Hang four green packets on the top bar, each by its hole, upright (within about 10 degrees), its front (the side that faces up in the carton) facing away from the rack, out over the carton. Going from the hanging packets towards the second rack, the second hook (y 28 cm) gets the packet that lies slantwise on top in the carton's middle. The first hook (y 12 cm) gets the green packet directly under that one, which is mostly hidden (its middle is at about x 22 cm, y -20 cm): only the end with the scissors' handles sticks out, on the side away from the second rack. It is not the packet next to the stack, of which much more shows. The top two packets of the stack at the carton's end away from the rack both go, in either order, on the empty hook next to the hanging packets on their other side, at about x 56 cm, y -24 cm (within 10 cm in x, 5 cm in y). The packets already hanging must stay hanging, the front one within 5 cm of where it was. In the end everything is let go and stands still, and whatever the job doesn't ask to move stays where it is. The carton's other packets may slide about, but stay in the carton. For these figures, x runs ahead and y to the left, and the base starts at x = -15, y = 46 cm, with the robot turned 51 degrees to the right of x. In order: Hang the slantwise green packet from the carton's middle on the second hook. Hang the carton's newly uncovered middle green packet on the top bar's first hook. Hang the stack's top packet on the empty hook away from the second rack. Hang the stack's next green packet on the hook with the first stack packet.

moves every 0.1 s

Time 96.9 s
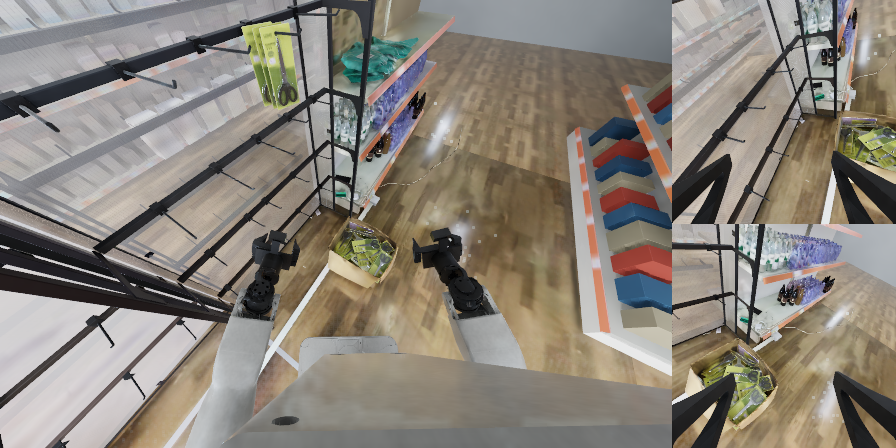C558 R576639325499537593595471513089e592643170 L455640324500536593595529489089e442643168 E500558

B501496505
R498498500 L501503500 B501493511
R498498500 L501503500 B502489516
R498498500 L501502500 B503487518
L501502499 B503486520
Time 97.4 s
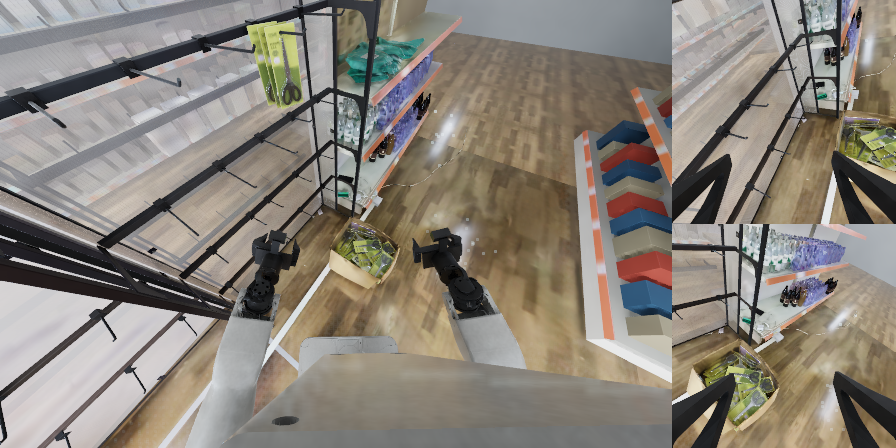C558 R575637325499537593595471512089e592641169 L454638324500536593595529489089e441641168 E500558

L501502499 B503486519
B503486519
B503486519
B503486519
B503486519
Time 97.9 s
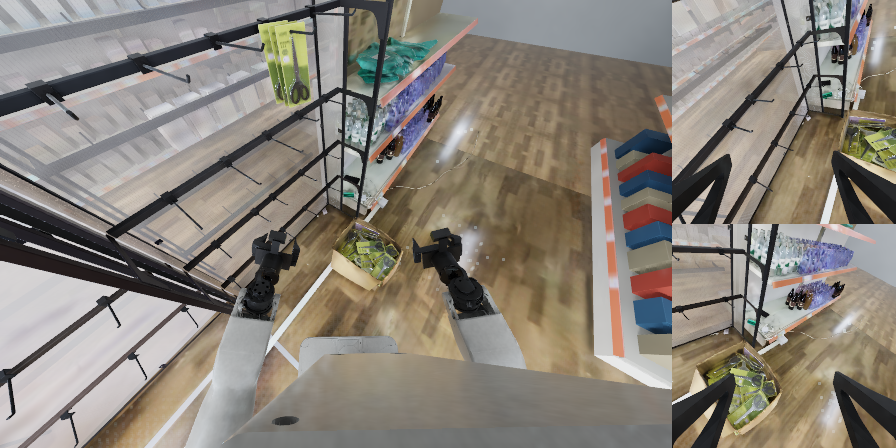C558 R575637325499537593595471512089e592641169 L454638324500536593595529489089e441641168 E500558

B503486519
B503486519
B503486519
B503486519
B503486519
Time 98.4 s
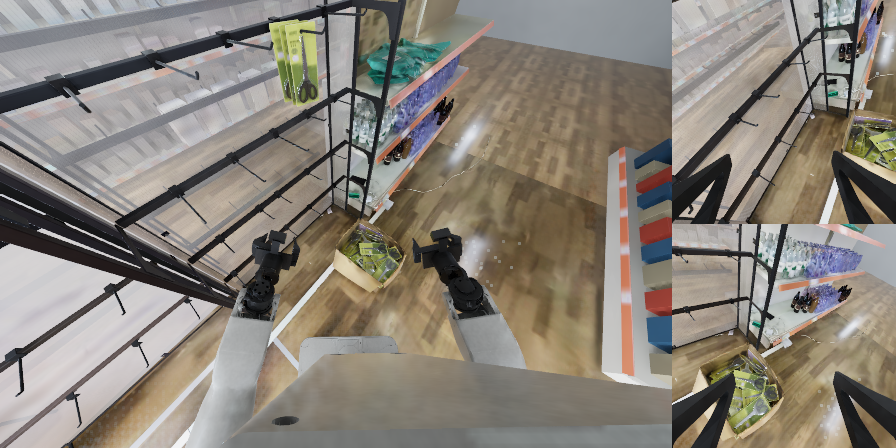C558 R576639325499537593595471513089e592642169 L455640324500536593595529489089e441643168 E500558

B503486519
B503486519
B503486519
B503486519
B503486519
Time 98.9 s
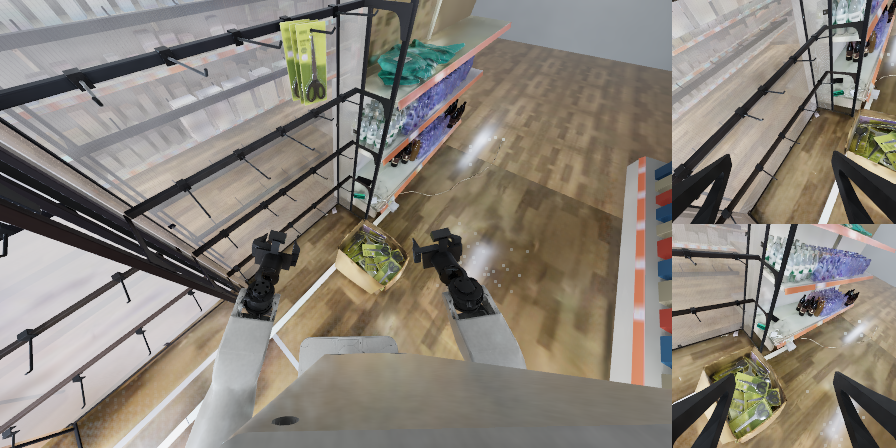C556 R575638330498537593595471513089e593642174 L455639328500536593595529489089e442642172 E500558

B503485519
B503485519
B503485519
B503486519
B503486518
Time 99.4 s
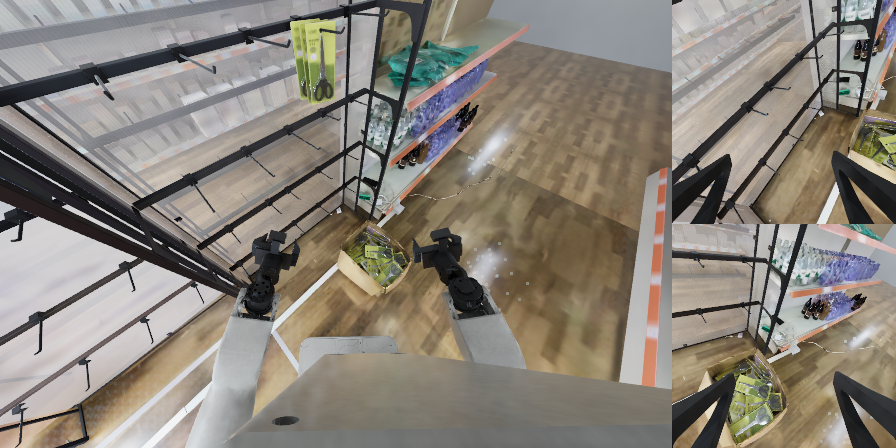C558 R576636326498537593595471513089e594640171 L455637325499536593595529489089e443640168 E500558

B503486519
B503486519
B503486519
B503486519
B503486519
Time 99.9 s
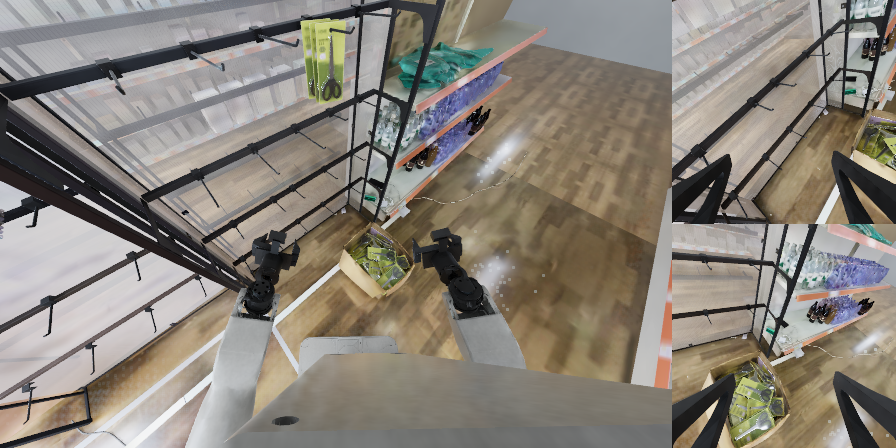C557 R575639325499537593595471512089e591642170 L454640325500536593595529488089e440642169 E500558

B503486519
B503485519
B502485519
B502485519
B502486519
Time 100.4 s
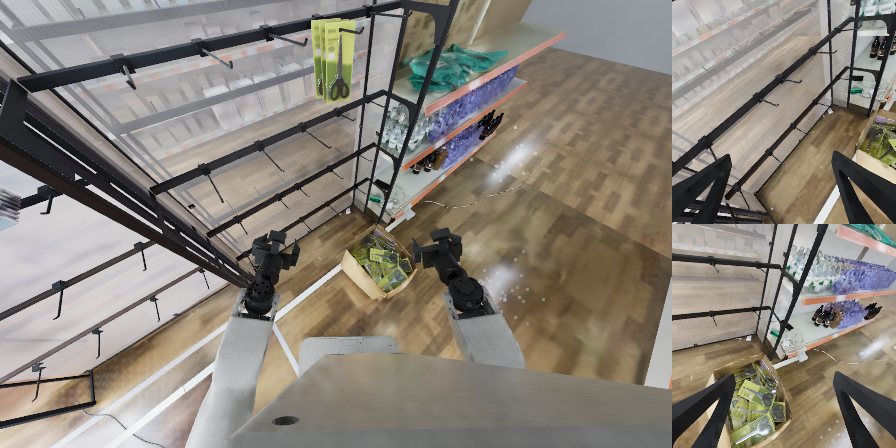C558 R575636325498537593595471513089e593640170 L454637323499536593595529489089e442640167 E500558

B503486519
B503486519
B503486519
B503485519
B503485519
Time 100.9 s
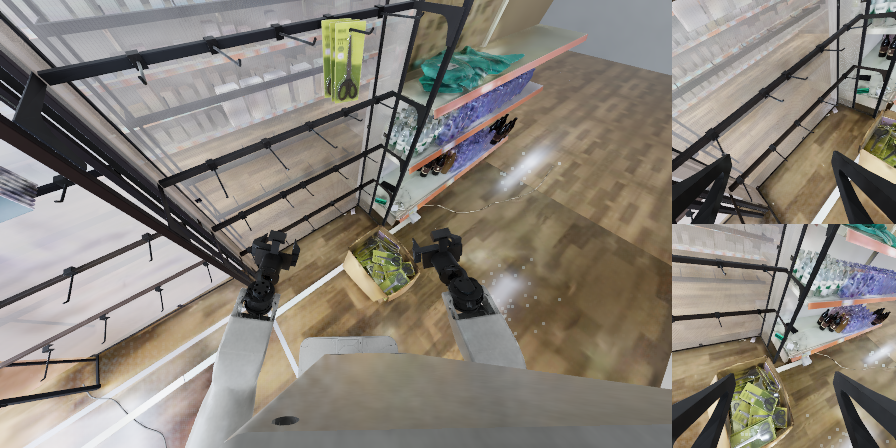C557 R574634328498537593595471513089e592638173 L454635326499536593595529490089e442638170 E500558

B503485519
B503486519
B502486519
B502486519
B502486518
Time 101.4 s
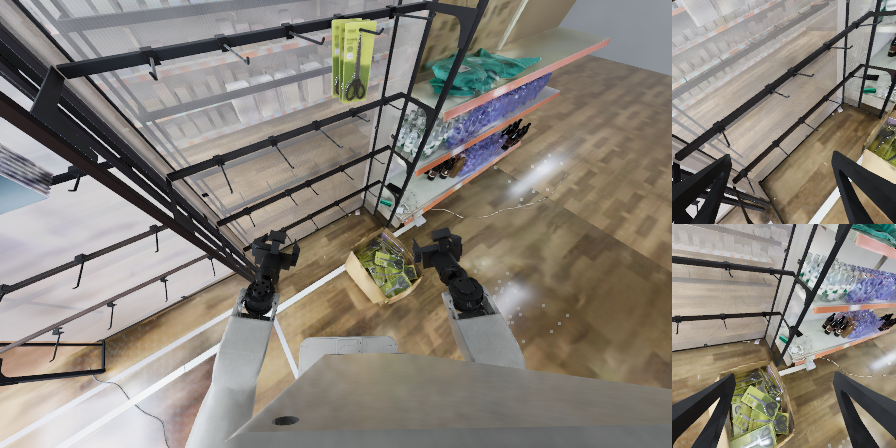C557 R574638326498537593595471513089e591641170 L453639324500536593595529489089e441642168 E500558

B503486518
B503486519
B503485519
B502485519
B502485519
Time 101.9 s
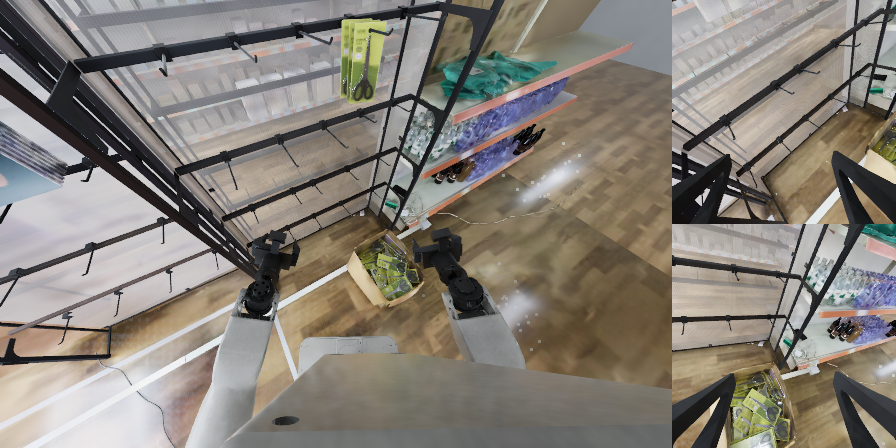C558 R577638324499537593595471513089e593641169 L456639323500536593595529489089e442642167 E500558

B502486519
B503486519
B503486519
B503486519
B502485519
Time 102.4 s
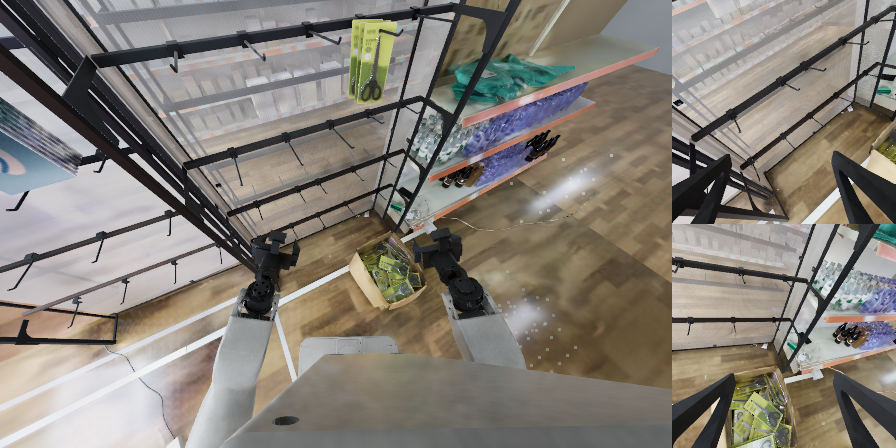C558 R579635326499537593595471512089e595639171 L458636326500536593595529488089e444639169 E500558

B502485519
B502485519
B502485519
B502486519
B502486519
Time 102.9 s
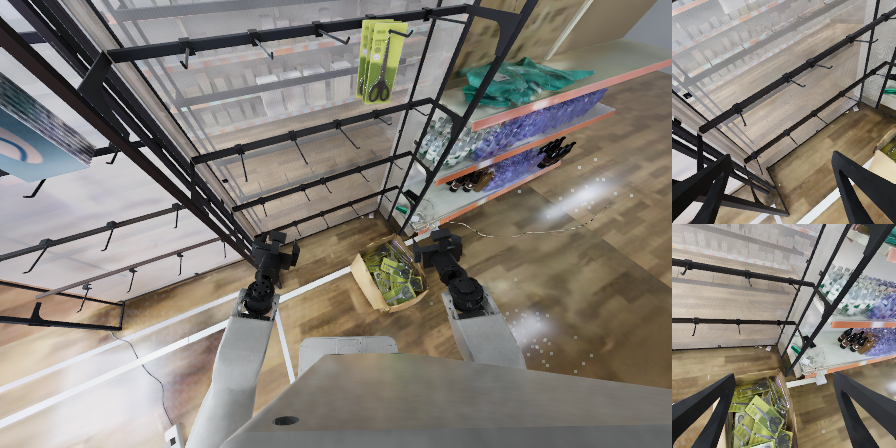C558 R575640325498537593595471514089e594643170 L454641323499536593595529490089e443644167 E500558

B503486519
B503486519
B503485519
B502485518
B502485519
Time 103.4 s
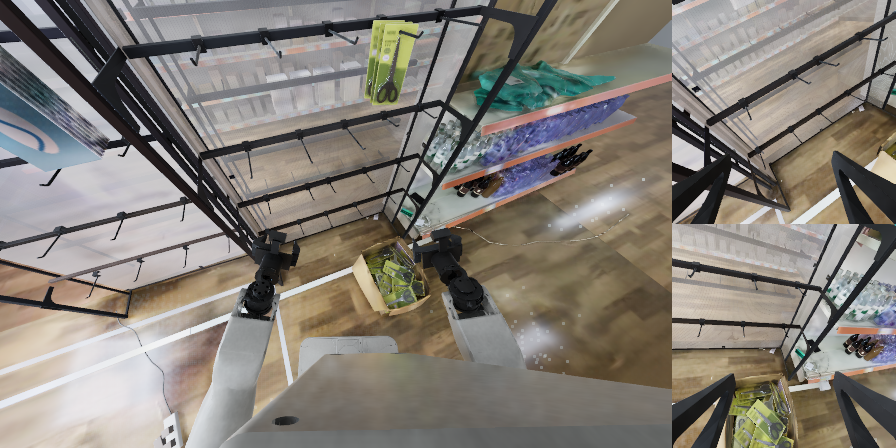C557 R576639327498537593595471513089e593643171 L455641325500536593595529489089e442643169 E500558

B502486519
B502486519
B502486519
B502486519
B502485519
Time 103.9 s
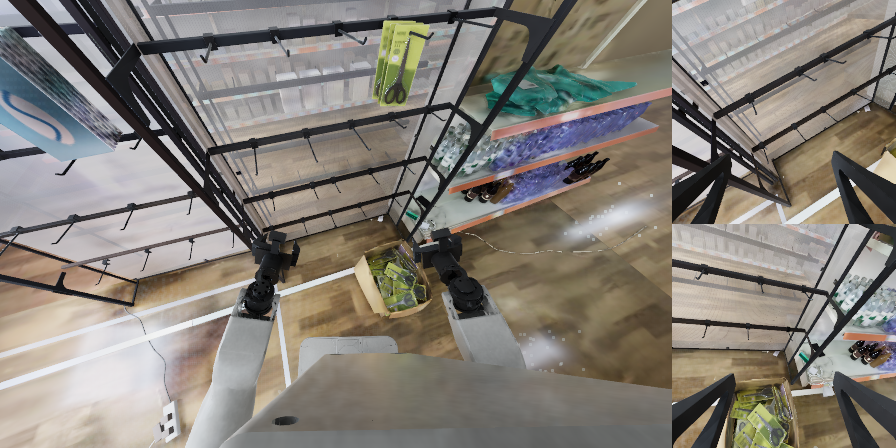C558 R574639325498537593595471513089e592642170 L453640323499536593595529489089e441643167 E500558

B502485519
B502485519
B502486519
B503486519
B502486518
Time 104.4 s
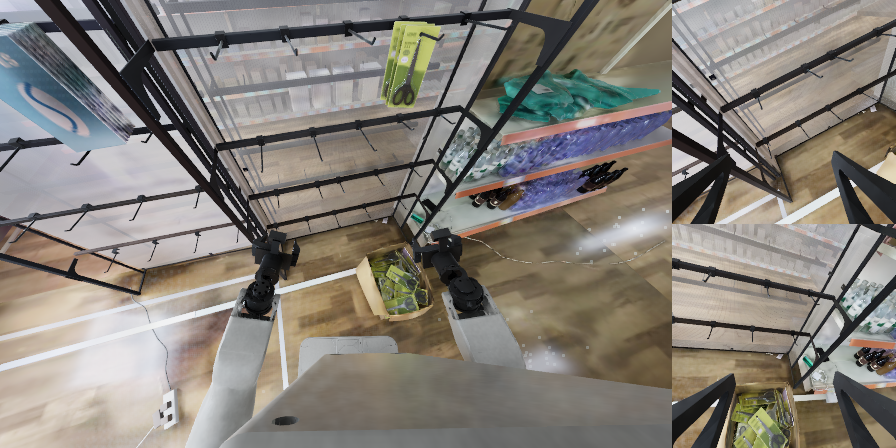C558 R576638330498537593595471513089e593641174 L455639328500536593595529489089e442641172 E500558

B502486519
B502489513
B501492508
hold
hold
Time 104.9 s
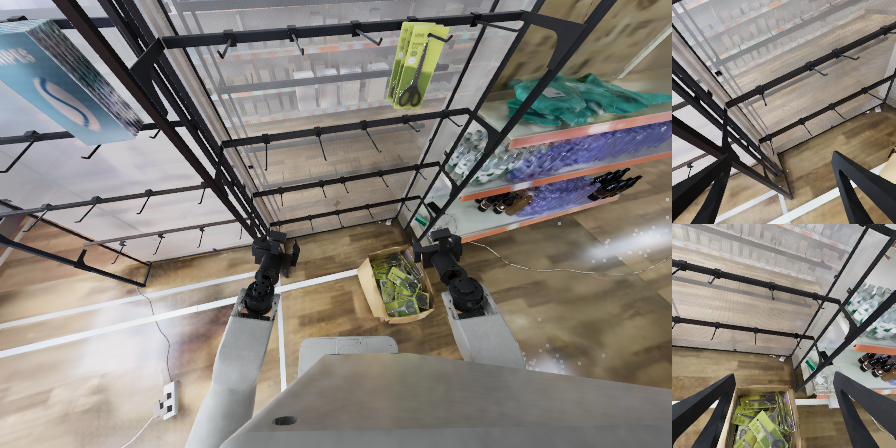C558 R576638329499537593595471513089e593641174 L455639328500536593595529489089e442641172 E499556

hold
hold
hold
E456391
E456391
E479435
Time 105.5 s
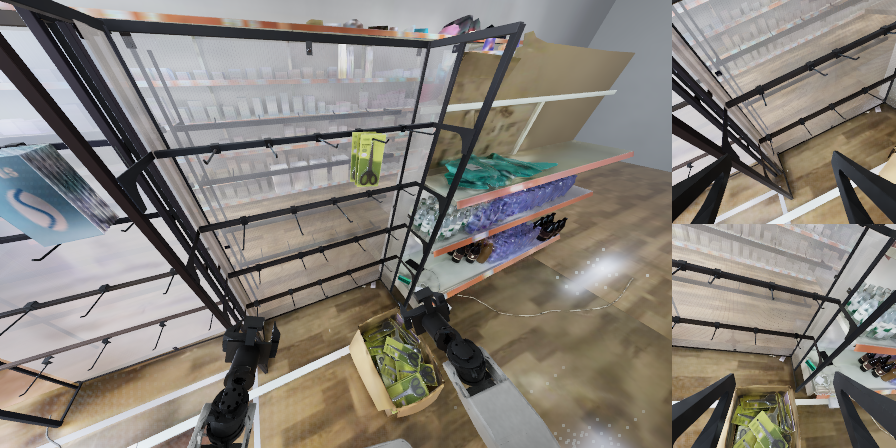C538 R560642335485537592592471527089e600646184 L441644316486536592596529503089e451646159 E491538

E500489
hold
hold
R498506500497497502500 L499515499
R496512501493495504500 L498530498
R497508501495496503500 L497527496
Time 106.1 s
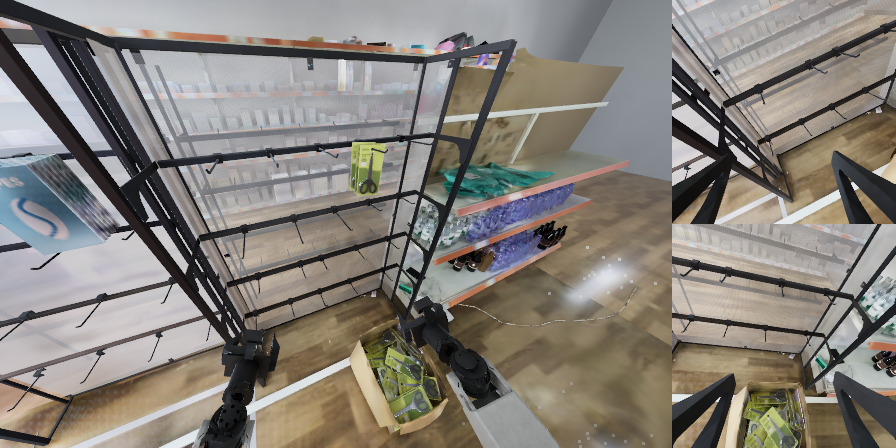C534 R560642337480541589592477532089e601643186 L442646319487536592596529502089e452643161 E491535

R501505503497498502500 L498528495
R499508501496497503500 L498531497
R498510501495497503500 L498536496
R500507502496498501500 L498533495
R500507502496497501500 L499530495
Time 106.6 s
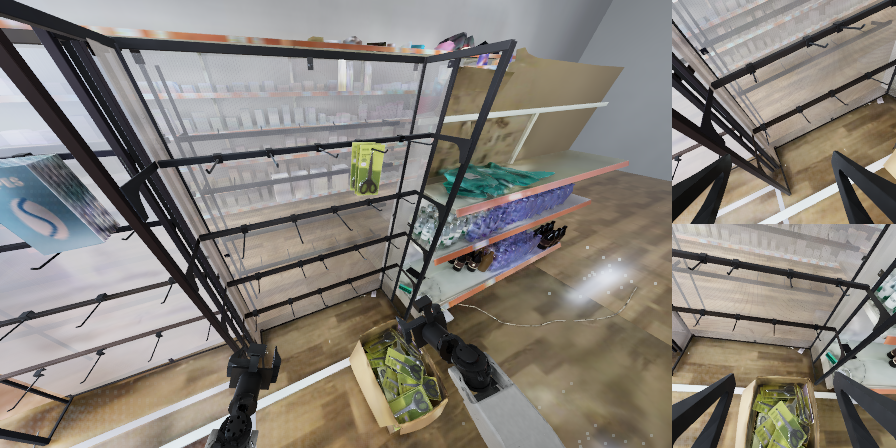C534 R559645337475546585591483537089e603643188 L440660317487537592596529502089e453642158 E491535

R499509502496497502500 L498532496
R501512502495497502500 L498537496
R500509502496498502500 L498531495
R501508502496498501500 L498530496
R501511502495498501500 L497533496
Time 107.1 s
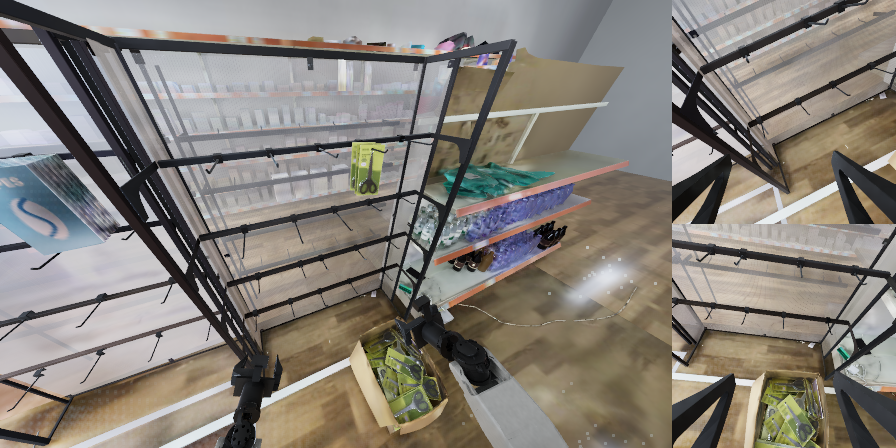C534 R558650337468552580590489543089e605644191 L439675316487536592596529502089e454641158 E491535

R501513502494497501500 L498536497
R502509503495498501500 L498530497
R502509503496499501500 L499527498
R502512502495498500500 L498530498
R502516502493498500500e512499511 L498533500
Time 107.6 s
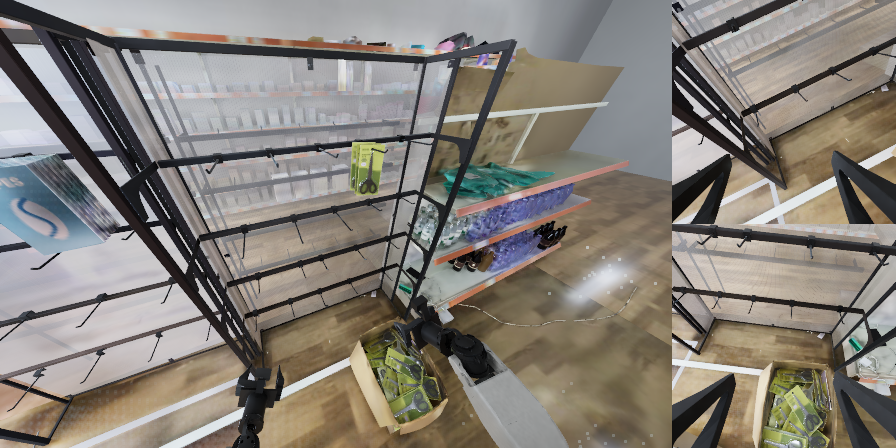C534 R559657337465559573588495547089e607644195 L438692314487537592596529502089e455642159 E491535

R502511503496498500500 L497528499
R503510503496499500500 L498526499
R503514502495499500500 L498530499
R503516502494498500500 L498533500
R502511502496499499500 L498527499
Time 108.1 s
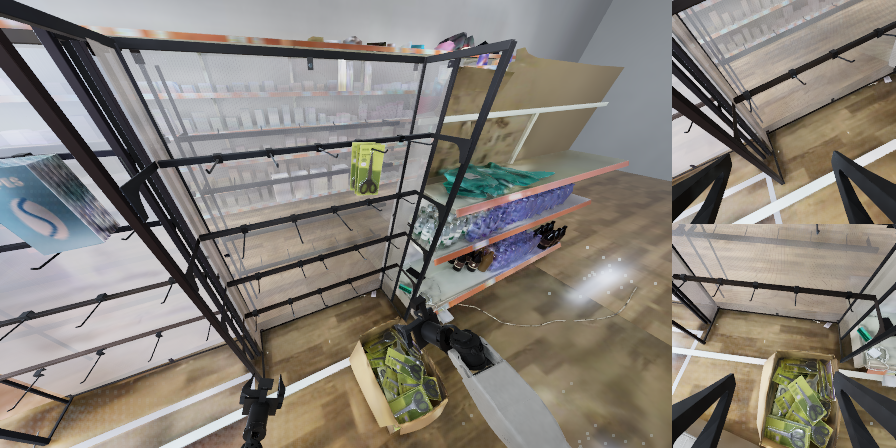C534 R560663338463564568587499548089e610644198 L437706312487537592596529502089e456644162 E491535

R503511503496499499500 L498526499
R503515502495499499500e513497512 L498531499
R505518503494499498500e516496514 L498534501
R506512503496499498500 L498526500
R506511504496499498460 L498525500
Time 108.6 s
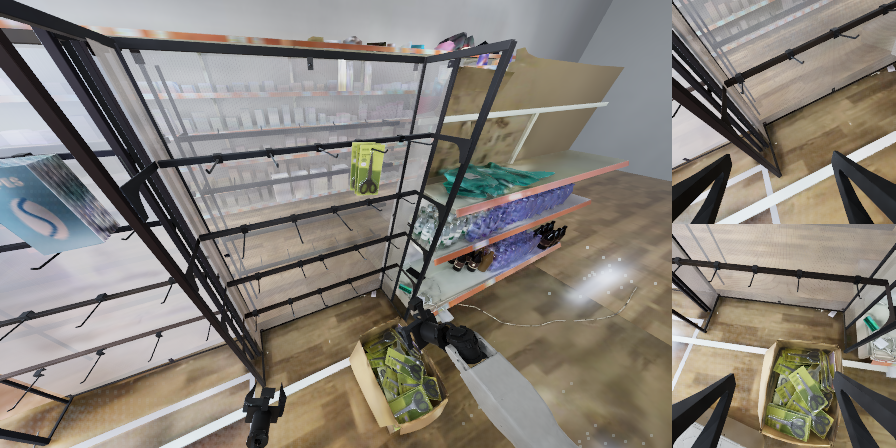C534 R562670339464571561587501550082e616643203 L435723310487538592596529502089e456646168 E491535

R506515503495499498460 L498531499
R505517503495499498460 L498535501
R505512503496500498481 L498526500
R504512502496500498500e512496510 L498525501
R505515502496499498500e515495512 L498530500
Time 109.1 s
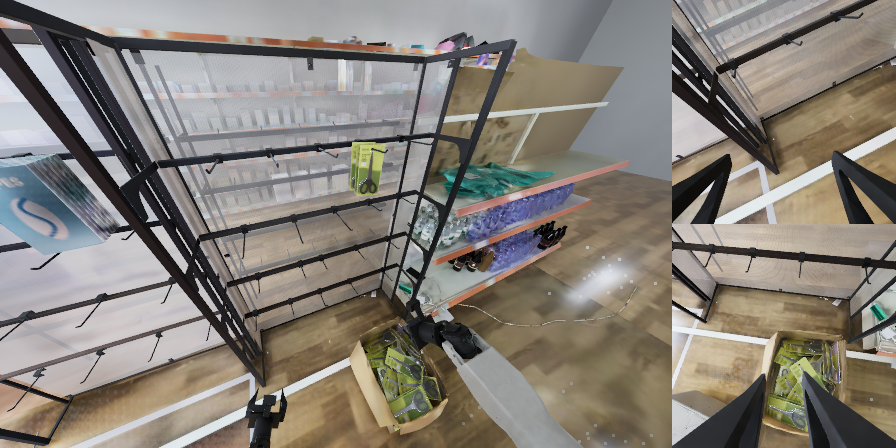C534 R563677339465576554586504551033e618643208 L434737309487537592596529502089e457649175 E491535

R509518503495499497500 L498535501
R508512503497500497500 L499525501
R506511504497500498500 L498525501
R507515503496499497500e512495512 L497530500
R508518503495499497500e514494515 L498535502
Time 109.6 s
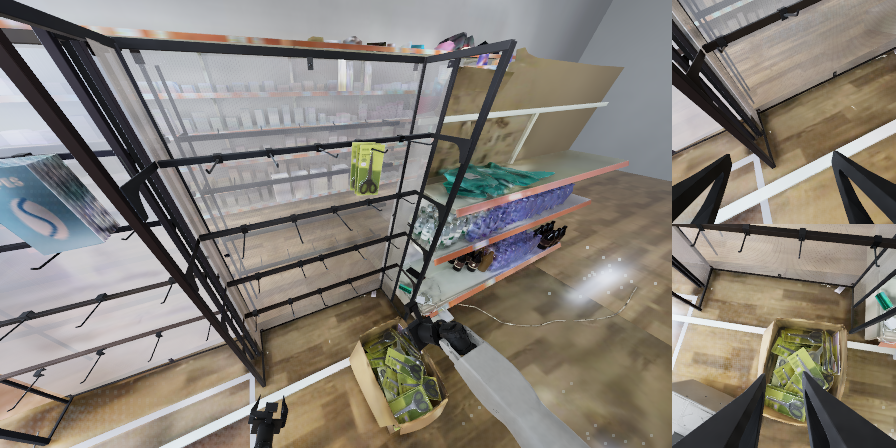C534 R566685340467581548585504552033e622641212 L433753307487537592596529502089e457652187 E491535

R508512503497500497500 L499525503
R509513505497500497500 L499525503
R509518504496500497500 L498529502
R510519504496500496500e512494515 L498531503
R510523503495499496500e514493517 L498529505
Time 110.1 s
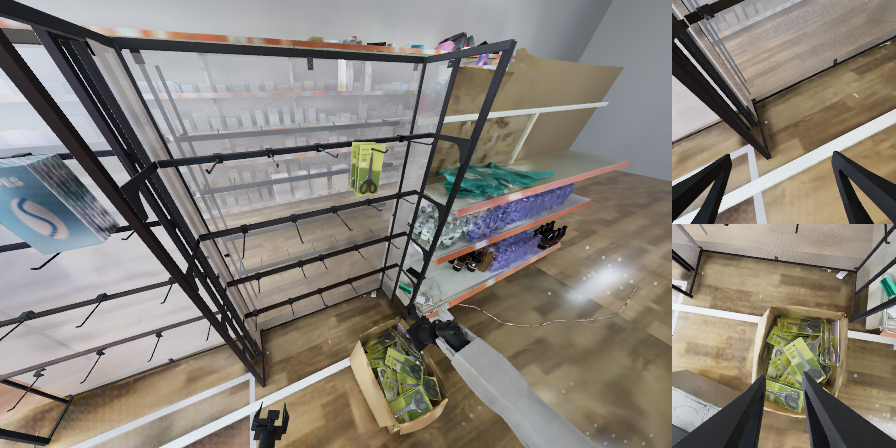C534 R569695341471586542585503552033e627640218 L432769305487538592596529502089e458654205 E491535

R515526505495499494500 L498531504
R518528507495499494500 L498529505e501511549
R521529510495498493500 L498527505e500518531
R521532510496498493500e529499533 L499523503
R521532509496498494500 L500521502
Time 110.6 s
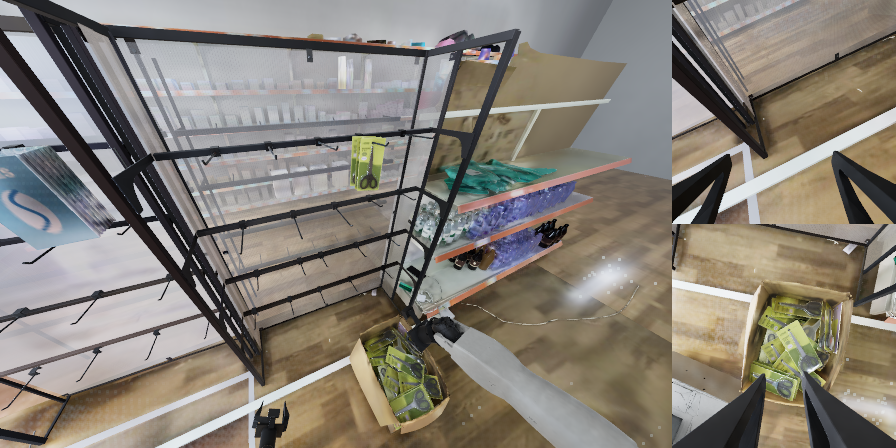C535 R574708344478592532583501555033e638636234 L429779309486537592596529503089e457658223 E491535

R521533509497498494500 L500522498
R517534508497498495500 L499522496
R514535506496497496500e512506523 L499521496
R514536505496496496500e513504524 L499521497
R518532509498496497500 L500522495
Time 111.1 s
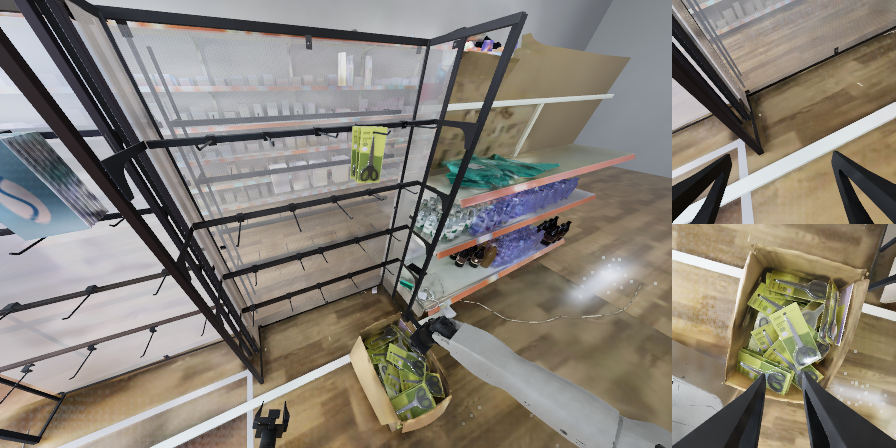C535 R578714340483596523580500560033e642627240 L429775305486536592596529503089e456654219 E491535

R522530515500496497500 L499521497
R517532511499495498500 L499520498
R513535506498494499500e505504521 L499521497e501508538
R513533505498494500500e506504520 L498521499e500511528
R514531508499494501500 L500516508
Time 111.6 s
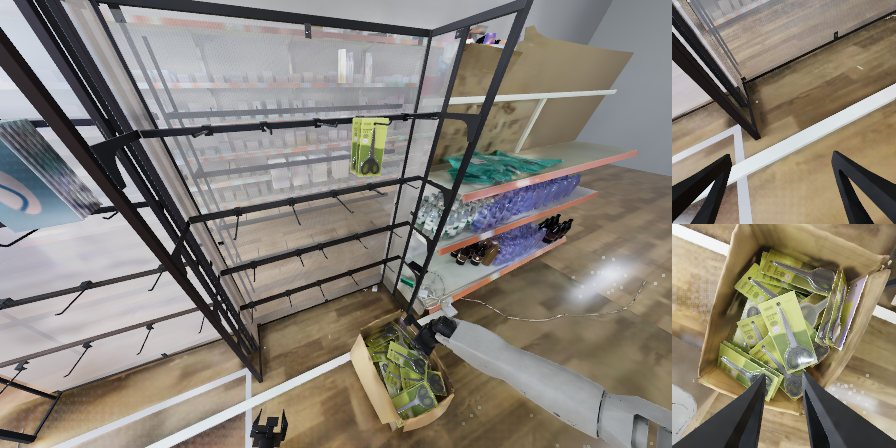C535 R585726342481597517573502569033e645625250 L429780301486539591596529502089e457655227 E491535

R515528513500494502500 L501515508
R513530510500492502500 L500519501
R510530506500492503500 L499519500
R508530504499492504500 L499519500
R507528504499492505500 L499519499
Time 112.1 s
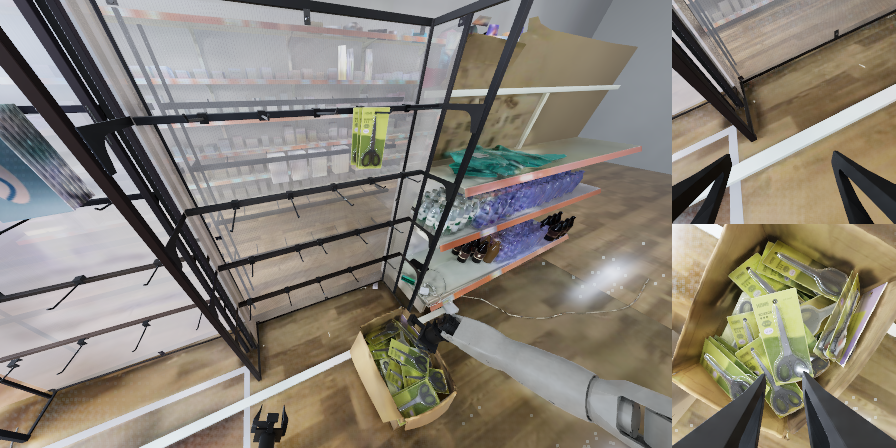C535 R587730344472595513562508578033e644621254 L428778302487538592596529502089e455654227 E491535

R507524506500492505500 L499519499
R505516505501495503500 L499513500e500513501
R504513505500496503500 L499512500e500513500
R503513502500495504500 L500512500
R502513503500495504500 L500513499
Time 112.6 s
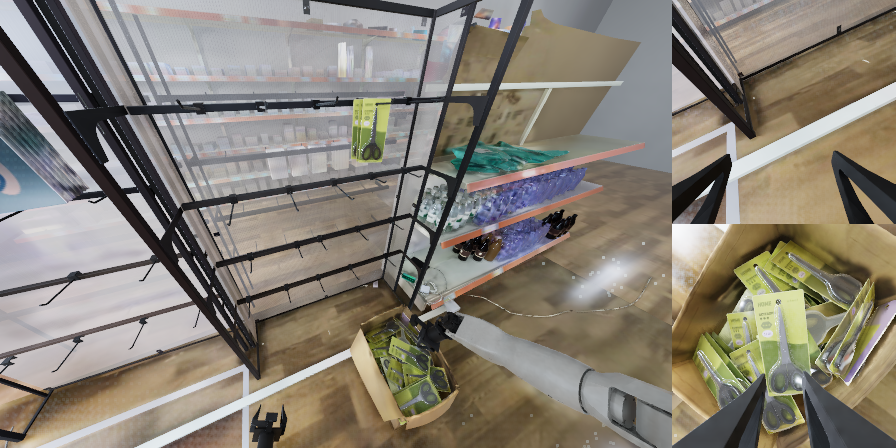C535 R588732344463592509553513584033e643621255 L426778303486537592596529503089e454655227 E491535

R503511502500497502500 L500510498
R503509502500497502500 L500509497
R501508502500497503500 L500509498
R501509502500497503500 L500510499
R501511501500496503500 L499510499
